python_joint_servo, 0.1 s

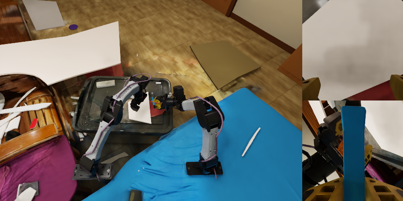R joints 17 119 62 19 -56 88, 402 -45 589, 18 92 -35, -57 -19 -80, 21. L joints -30 150 135 -75 1 -93, 434 59 520, -1 -1 -100, 89 -45 0, 80. Camera -163 15 1471, 55 -4 -83, -3 -100 2
right.servo_j([0.295, 2.084, 1.082, 0.326, -0.981, 1.534])
right.gripper.move(0.021)
left.servo_j([-0.517, 2.623, 2.364, -1.312, 0.011, -1.619])
left.gripper.move(0.080)

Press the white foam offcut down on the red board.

right.servo_j([0.296, 2.086, 1.084, 0.323, -0.975, 1.530])
right.gripper.move(0.000)
left.servo_j([-0.515, 2.628, 2.356, -1.302, 0.011, -1.616])
